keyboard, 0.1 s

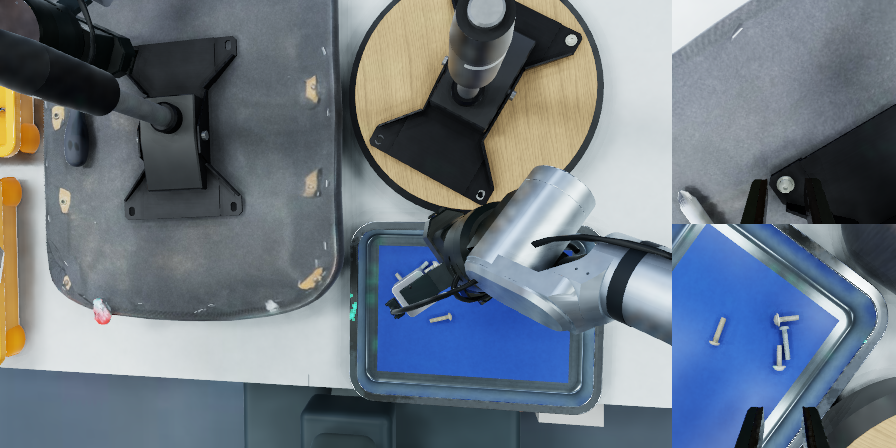R 8 790 -87, -27 95 -18, -59 -1 81, 24. L -455 785 202, 14 98 16, 87 -4 -49, 24. Camera 866, -18 98 -6, 98 18 0

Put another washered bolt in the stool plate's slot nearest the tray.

L> x1
